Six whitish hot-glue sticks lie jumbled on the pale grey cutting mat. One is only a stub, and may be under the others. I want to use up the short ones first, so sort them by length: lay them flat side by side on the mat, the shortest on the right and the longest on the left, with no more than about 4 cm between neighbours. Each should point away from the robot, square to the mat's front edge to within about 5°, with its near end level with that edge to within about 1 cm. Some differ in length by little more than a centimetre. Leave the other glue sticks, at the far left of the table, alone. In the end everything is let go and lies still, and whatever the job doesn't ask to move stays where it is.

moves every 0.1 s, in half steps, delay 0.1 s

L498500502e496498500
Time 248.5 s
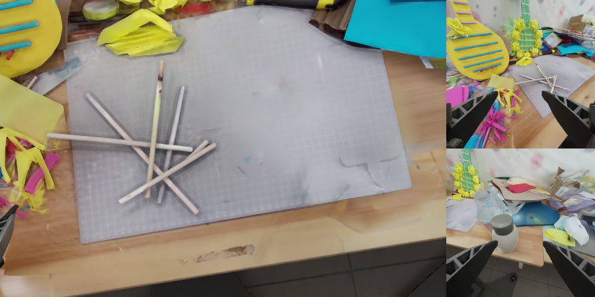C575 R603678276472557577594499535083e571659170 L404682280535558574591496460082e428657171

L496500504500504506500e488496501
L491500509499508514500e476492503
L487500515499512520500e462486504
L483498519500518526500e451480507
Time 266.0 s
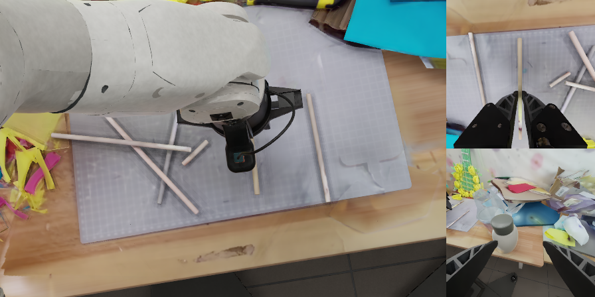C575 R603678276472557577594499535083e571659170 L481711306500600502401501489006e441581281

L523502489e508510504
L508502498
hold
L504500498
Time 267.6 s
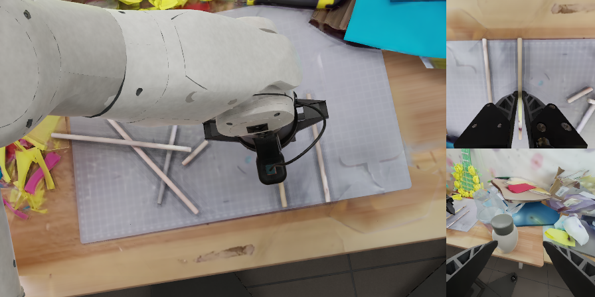C575 R603678276472557577594499535083e571659170 L487716303501600500401501485006e445586283

L496504504
L496502504500500500515
L498502500500500500515
L498502500500500500511
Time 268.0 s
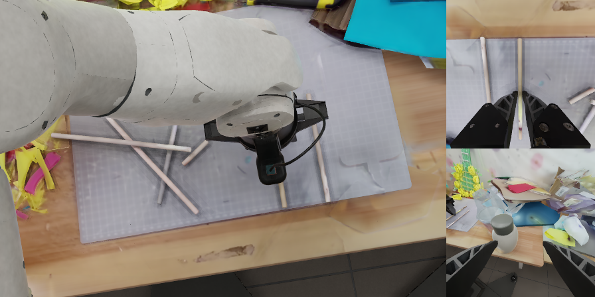C575 R603678276472557577594499535083e571659170 L487716304501600500401501485013e447586283

hold
hold
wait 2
L498492500
L498484500
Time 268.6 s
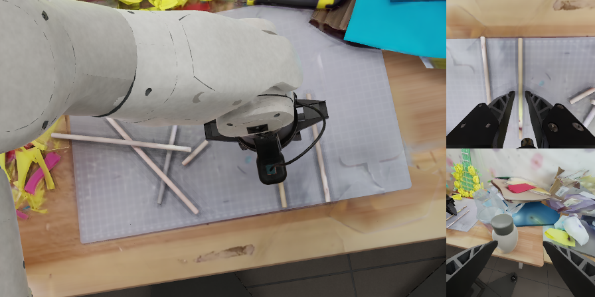C575 R603678276472557577594499535083e571659170 L487716304501600500401501485019e447586283

L498474500500484500500
L500470500500470500500
L500478500500480500500e500480494
L500490500500462500500e500492498
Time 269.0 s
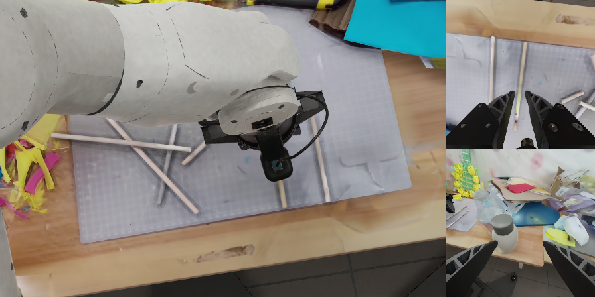C575 R603678276472557577594499535083e571659170 L486712304500600500404500473019e445583282

L498498502500436500500
L500500500500462500500
L500500498500494500500
hold
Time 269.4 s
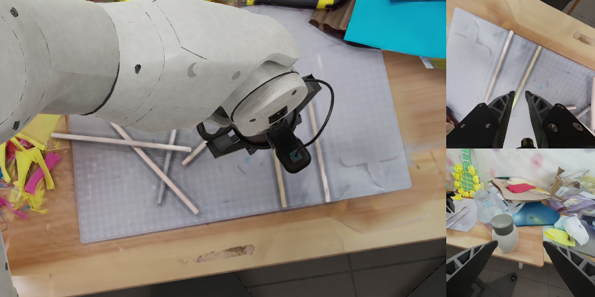C575 R603678276472557577594499535083e571659170 L486711304500600500416500446019e443583282

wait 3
L478496507502488500500e486494497
L414488523504460502500e451480487
L342480530504428504500e411466473
L305476516504408504500e391462455
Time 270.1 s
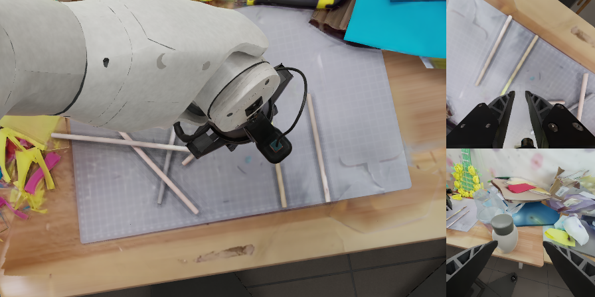C575 R603678276472557577594499535083e571659170 L474710307499600502429501430019e437580279

L312480489502406502500e389468445
L350488465498422500500e407480446
L410494466498450500500e440490462
L467498484498480500500e477496485
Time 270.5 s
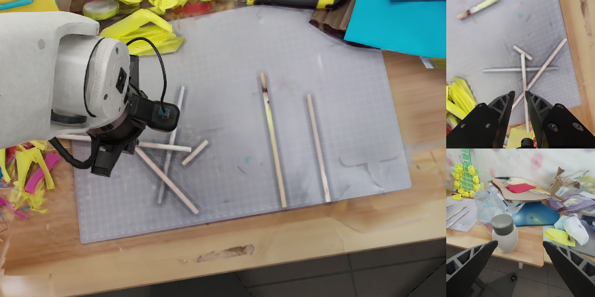C575 R603678276472557577594499535083e571659170 L438706304497600501486501401019e417575270

L496498496
hold
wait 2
L486502503
L476506505500502498500
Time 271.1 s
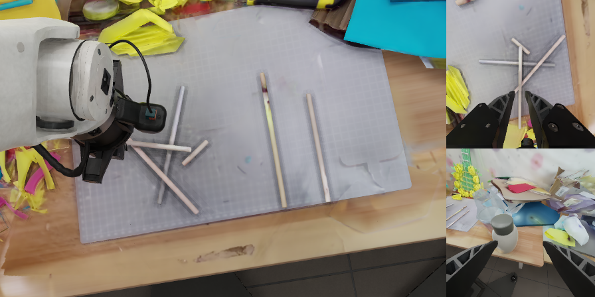C575 R603678276472557577594499535083e571659170 L437706303497600500487500401019e414575268

L470510506
L470510504
L472510502500500498500
L472510500
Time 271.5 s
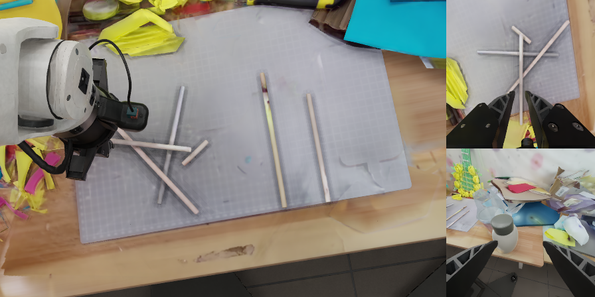C575 R603678276472557577594499535083e571659170 L432708304499600501486501401019e412576268

L480508501498500498500
L490514499
L496520500
L498522498
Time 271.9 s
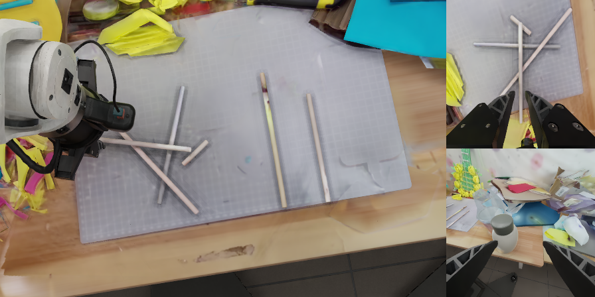C575 R603678276472557577594499535083e571659170 L429710305500600500486500401019e411577268

L502520500
L502512500
L500508500
L500508502
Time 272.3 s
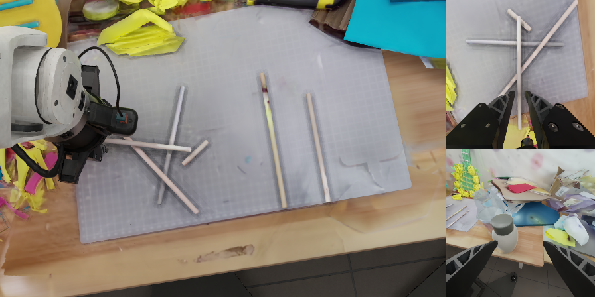C575 R603678276472557577594499535083e571659170 L429713304500600500486500401019e411580269

L502506502500500498480
L502502502500500498480
L500502500500500500493
L500502500500500500494
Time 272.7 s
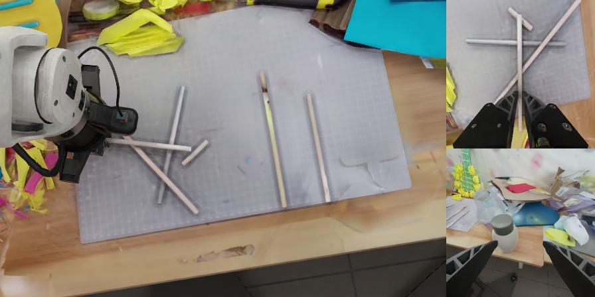C575 R603678276472557577594499535083e571659170 L429714305501600500486500401006e411580269

L500502500500500500494
L500502500500500500494
L500488498
L500476498
L498470500
L498472500
L498470500
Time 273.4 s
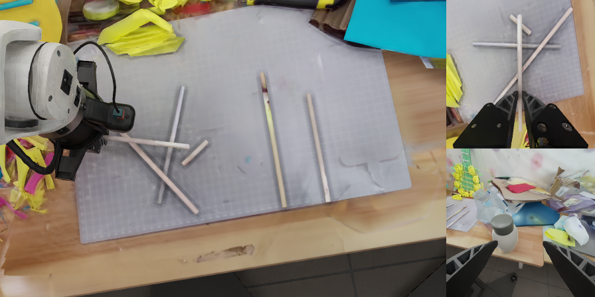C575 R603678276472557577594499535083e571659170 L429709305501600500486500401006e411577267

L498482498
L500494498
hold
hold
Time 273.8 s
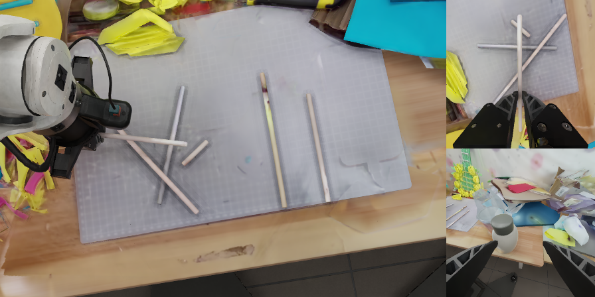C575 R603678276472557577594499535083e571659170 L429706305501600500486500401006e411575266

hold
L506498508502508502494e510498505
L528496530506530504494e531496520
L565496550510556503494e558496536
L599500556510578503494e583498545
L626506544506592502494e599504546
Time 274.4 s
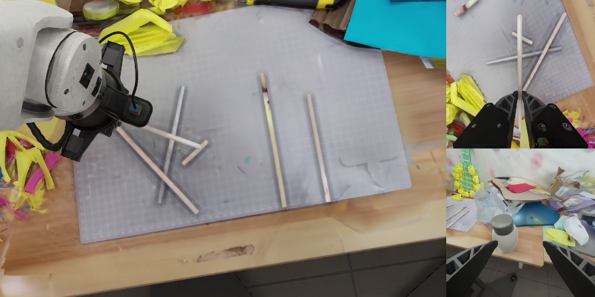C575 R603678276472557577594499535083e571659170 L438706312499600505456504410006e420574271

L645514521500598502494e608510543
L647520495496596502494e608516535
L632524474492584504494e597520524
L600522468492566504494e577520515
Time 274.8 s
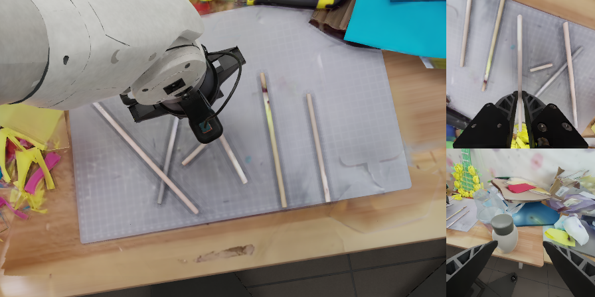C575 R603678276472557577594499535083e571659170 L467709314501600504408503461006e440576278

L560514476494540502494e548512507
L523506491498514500494e518506503
L506502500
hold
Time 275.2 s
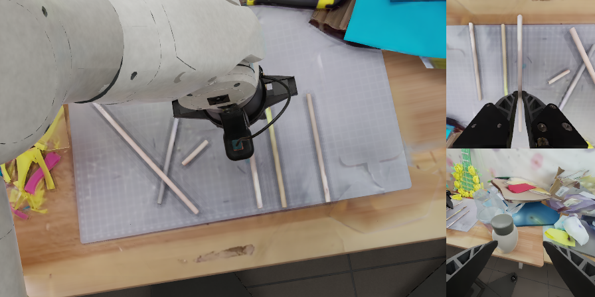C575 R603678276472557577594499535083e571659170 L478711310500600501401500484006e450578280

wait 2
L502510500
L502518498
L500520498
L498516500
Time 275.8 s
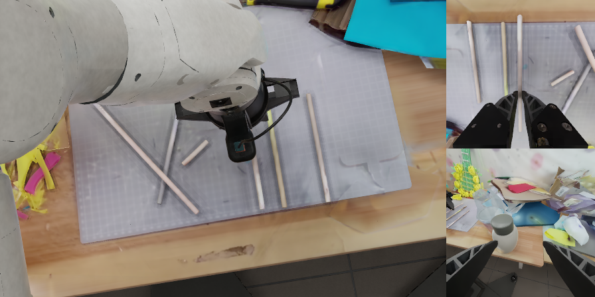C575 R603678276472557577594499535083e571659170 L479713310501600501401501485006e450580281

L498514502
L498512500
L498508500
L498508500
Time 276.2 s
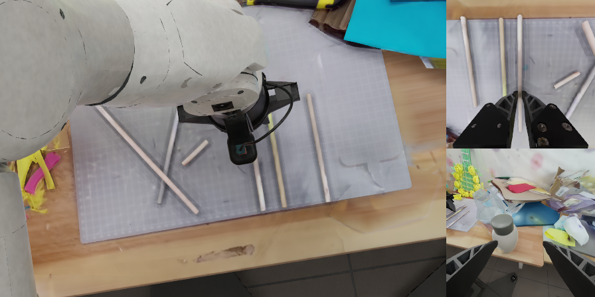C575 R603678276472557577594499535083e571659170 L479716310501600501401501485006e451582282

L498506502500500502514
L496502500500500502514
L496502498500500500510
L496502498
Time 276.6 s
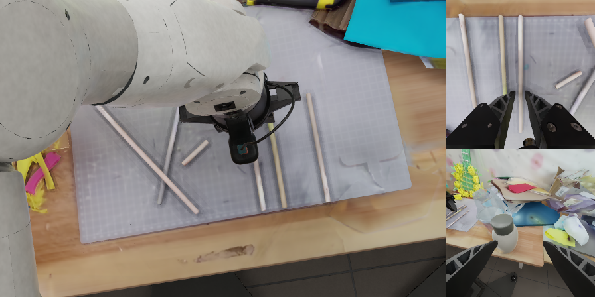C575 R603678276472557577594499535083e571659170 L479717310501600501401501485019e451582282

L496502498
L494502498
L494502498
L496492498
L496484498
L496474500
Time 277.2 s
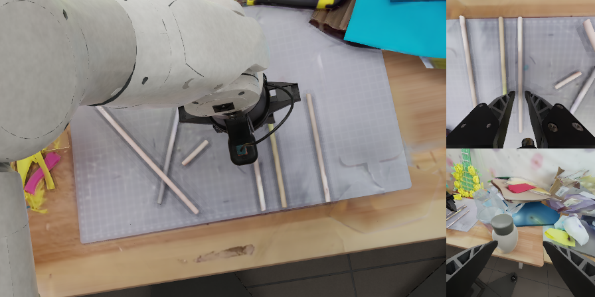C575 R603678276472557577594499535083e571659170 L479716310501600501401501485019e451582282

L498470500
L500480500
L500492500
hold
